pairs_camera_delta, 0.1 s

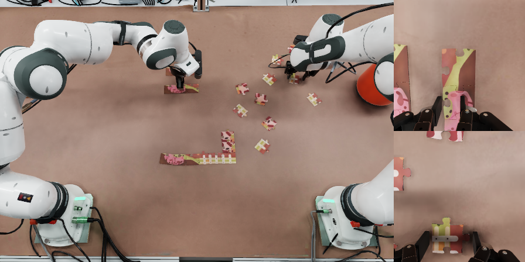R 454 -245 1183, 2 36 93, 99 13 -7, 66. L -70 -209 1175, 2 39 92, 2 92 -39, 30. Camera 1038, -2 -35 -94

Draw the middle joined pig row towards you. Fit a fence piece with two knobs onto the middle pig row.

R: rotation rx=-0.1 ry=+0.0 rz=+0.0 grip=-3 | L: position x=+0 y=+0 z=+0 rotation rx=-0.1 ry=-0.1 rz=+0.1
